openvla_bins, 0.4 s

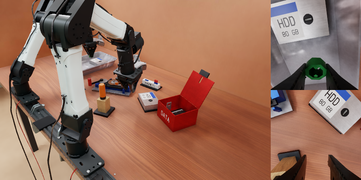R -22 -8 838, 10 76 65, 82 31 -48, 34. L -279 -222 1247, 3 85 53, 53 44 -73, 26. Camera 521, 0 -87 -50

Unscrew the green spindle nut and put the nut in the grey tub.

128 128 128 128 128 128 96 110 138 161 128 128 129 0
